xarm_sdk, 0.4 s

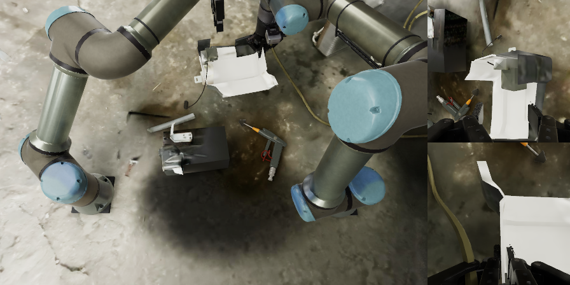R 509 -175 181, -3 -1 -100, -17 99 0, 10. L 542 -11 280, -46 -8 -88, 87 14 -47, 60. Camera -169 -2 976, 37 0 -93, 1 -100 0
right.set_servo_cartesian([509.2, -175.5, 180.6, -179.9, -2.0, -170.5])
right.set_gripper_position(93)
left.set_servo_cartesian([542.1, -10.6, 280.4, -152.1, 0.0, 99.4])
left.set_gripper_position(581)

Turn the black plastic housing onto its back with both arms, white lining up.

right.set_servo_cartesian([526.6, -181.9, 160.0, -180.1, -16.1, -170.5])
right.set_gripper_position(1)
left.set_servo_cartesian([542.3, -10.5, 280.4, -152.1, 0.1, 99.4])
left.set_gripper_position(587)
